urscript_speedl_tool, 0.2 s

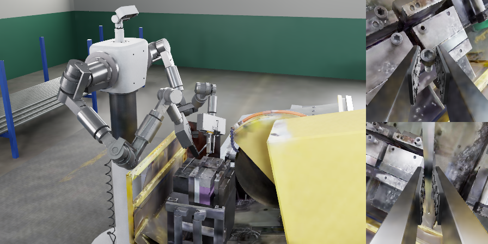R 56 716 1555, 43 90 13, 4 12 -99, 8. L 136 786 1742, -6 85 -52, -74 -39 -55, 14. Camera 868, 0 34 94, 100 0 0

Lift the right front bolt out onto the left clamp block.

speedl(in_tool([-0.003, -0.016, 0.020, -0.43, -0.51, 1.17]), a=5) # right
rq_move(255) # right
speedl(in_tool([-0.020, -0.034, -0.015, -0.01, -0.07, -1.40]), a=5) # left
rq_move(255) # left
